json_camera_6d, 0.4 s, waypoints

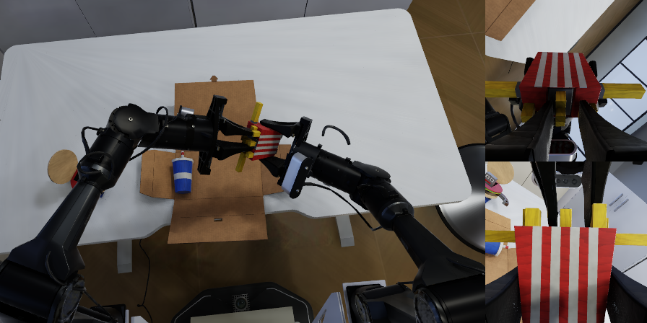R 39 -45 715, -86 -41 31, 27 -88 -40, 60. L 6 -42 672, 88 5 47, 24 -91 -35, 23. Camera 854, -1 -36 -93
{"right": {"position": [0.039, -0.045, 0.715], "rotation": [-0.430, 0.261, -0.864, 0.272, -0.876, -0.399], "gripper": 0.060}, "left": {"position": [0.006, -0.042, 0.672], "rotation": [-0.410, -0.422, 0.808, 0.239, -0.905, -0.352], "gripper": 0.023}}

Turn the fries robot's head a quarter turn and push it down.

{"right": {"position": [0.038, -0.044, 0.714], "rotation": [-0.428, 0.268, -0.863, 0.267, -0.875, -0.404], "gripper": 0.020}, "left": {"position": [0.003, -0.038, 0.672], "rotation": [-0.407, -0.432, 0.804, 0.245, -0.900, -0.360], "gripper": 0.000}}
